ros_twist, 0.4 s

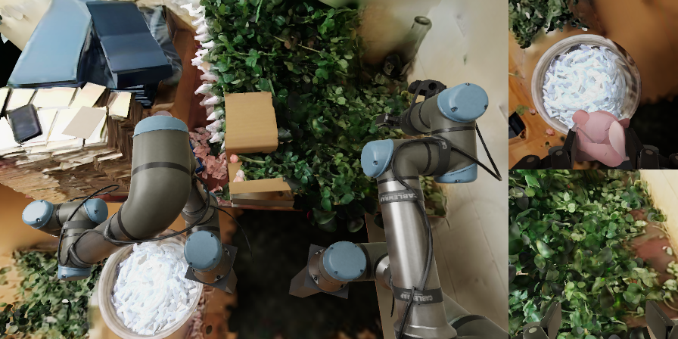R 360 -349 437, 48 -7 -87, -19 -98 -2, 87. L 34 655 84, 0 0 -100, 92 -40 0, 54. Camera -169 49 1098, 48 3 -88, 7 -100 0

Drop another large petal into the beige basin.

right_twist: {linear: {x: 0.000, y: 0.000, z: 0.000}, angular: {x: 0.00, y: 0.00, z: 0.00}}
right_gripper: {position: 0.087}
left_twist: {linear: {x: -0.001, y: 0.003, z: 0.006}, angular: {x: -0.01, y: 0.00, z: 0.00}}
left_gripper: {position: 0.066}
